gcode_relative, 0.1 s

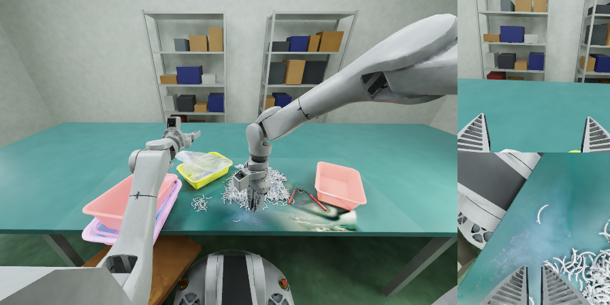R 249 -79 41, 0 -1 -100, 84 55 -1, 17. L 518 232 259, 98 1 -22, 1 -100 0, 118. Base. Camera -237 26 586, 87 0 -50, 0 -100 0

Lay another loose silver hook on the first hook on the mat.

T1 G91 G1 X7.3 Y-13.5 Z0.2 A0.0 B0.0 C3.1 S18.1
T2 G91 G1 X0.0 Y0.0 Z0.0 A0.0 B0.0 C0.0 S118.3
